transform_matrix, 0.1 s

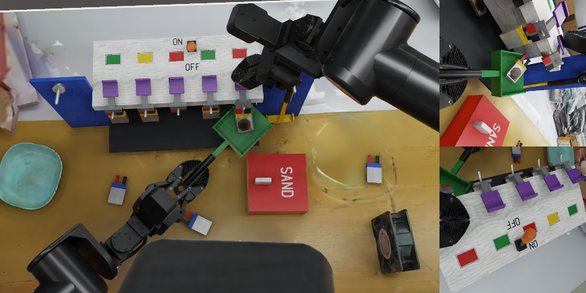R 473 -52 245, 18 48 -86, 94 -34 1, 0. L 326 35 119, 66 -60 -45, -72 -68 -15, 14. Camera 96 1 1104, 27 -1 -96, -4 -100 0
right matrix: 0.282 0.942 0.182 0.473 0.813 -0.336 0.476 -0.052 0.510 0.013 -0.860 0.245; gripper: 0.000
left matrix: 0.217 -0.721 0.658 0.326 -0.425 -0.677 -0.601 0.035 0.879 -0.149 -0.453 0.119; gripper: 0.014

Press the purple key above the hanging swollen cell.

right matrix: 0.289 0.942 0.172 0.470 0.816 -0.336 0.470 -0.054 0.500 0.005 -0.866 0.241
left matrix: 0.214 -0.722 0.658 0.325 -0.426 -0.675 -0.603 0.033 0.879 -0.151 -0.452 0.119; gripper: 0.000
